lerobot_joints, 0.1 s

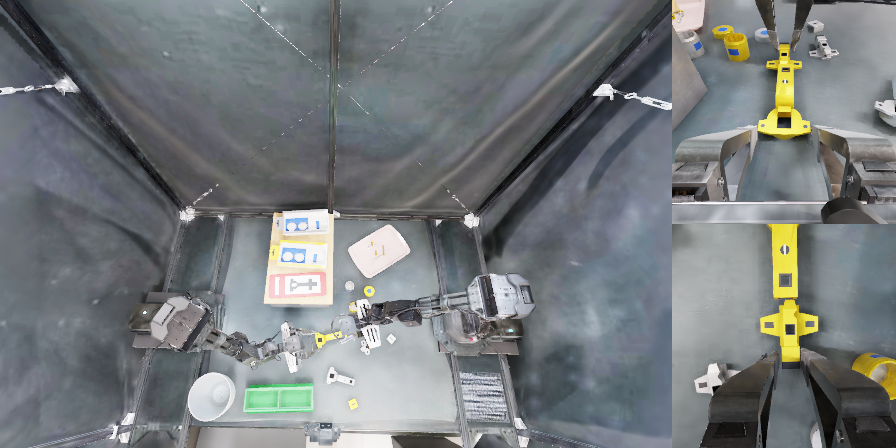R joints 1 4 41 18 21 -30, -24 -92 30, -11 41 -91, 97 25 -1, 14. L joints -25 22 48 -54 -47 20, -63 44 18, 24 -82 -51, -96 -28 -1, 49. Camera -164 1 1135, 44 -2 -90, 1 -100 3
{"right_j1.pos": 0.7, "right_j2.pos": 4.1, "right_j3.pos": 41.3, "right_j4.pos": 17.6, "right_j5.pos": 20.5, "right_j6.pos": -30.0, "right_grip.pos": 22, "left_j1.pos": -25.2, "left_j2.pos": 22.3, "left_j3.pos": 48.5, "left_j4.pos": -54.4, "left_j5.pos": -47.1, "left_j6.pos": 20.2, "left_grip.pos": 78}

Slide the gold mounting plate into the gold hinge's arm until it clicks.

{"right_j1.pos": 1.0, "right_j2.pos": 4.1, "right_j3.pos": 41.8, "right_j4.pos": 17.9, "right_j5.pos": 20.2, "right_j6.pos": -30.2, "right_grip.pos": 0, "left_j1.pos": -25.2, "left_j2.pos": 22.3, "left_j3.pos": 48.5, "left_j4.pos": -54.4, "left_j5.pos": -47.1, "left_j6.pos": 20.2, "left_grip.pos": 11}
